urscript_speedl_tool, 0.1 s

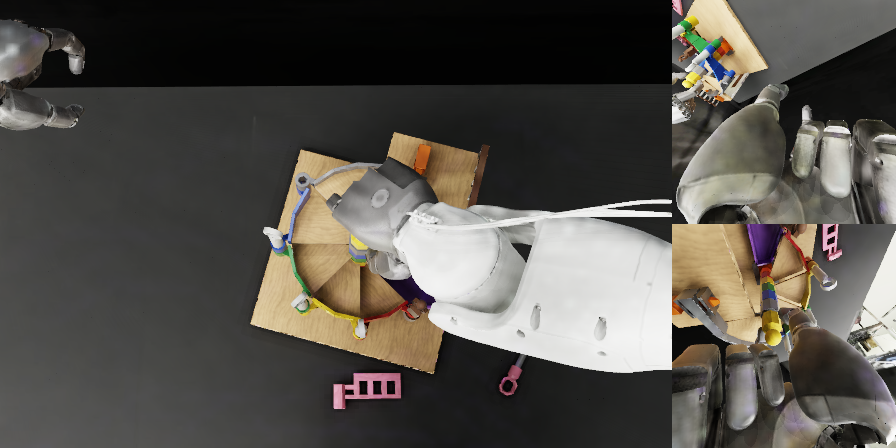R 34 826 156, 0 100 1, 41 1 -91, 32, tips -50 -74 197, -46 -114 196, -26 -77 96, -8 -80 90, 10 -86 79. L -292 779 311, 26 97 3, -10 0 100, 38, tips -50 72 195, -48 119 196, -25 79 99, -6 81 93, 14 87 84. Camera 1030, 0 98 20, 100 0 0

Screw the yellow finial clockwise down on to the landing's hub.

speedl(in_tool([-0.004, 0.003, -0.004, 0.02, -0.02, -1.81]), a=5) # right
rq_move(163) # right
set_thumb([0.000, 0.000, 0.000]) # right
set_index([0.000, 0.000, 0.000]) # right
set_middle([0.000, 0.000, 0.000]) # right
set_ring([0.000, 0.000, 0.000]) # right
set_little([0.000, 0.000, 0.000]) # right
speedl(in_tool([0.000, 0.000, 0.000, 0.00, 0.00, 0.00]), a=5) # left
rq_move(148) # left
set_thumb([0.000, 0.000, 0.000]) # left
set_index([0.000, 0.000, 0.000]) # left
set_middle([0.000, 0.000, 0.000]) # left
set_ring([0.000, 0.000, 0.000]) # left
set_little([0.000, 0.000, 0.000]) # left
